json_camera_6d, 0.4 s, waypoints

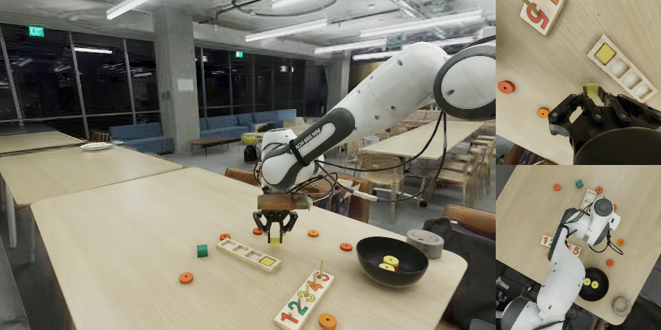R 84 232 862, 1 96 27, -100 1 1, 30. Camera 485, -2 -97 -26
{"arm": {"position": [0.084, 0.232, 0.862], "rotation": [-0.009, 0.275, -0.961, -1.000, 0.007, 0.011], "gripper": 0.030}}

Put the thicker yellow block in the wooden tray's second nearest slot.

{"arm": {"position": [0.091, 0.221, 0.852], "rotation": [-0.009, 0.255, -0.967, -1.000, 0.022, 0.015], "gripper": 0.017}}
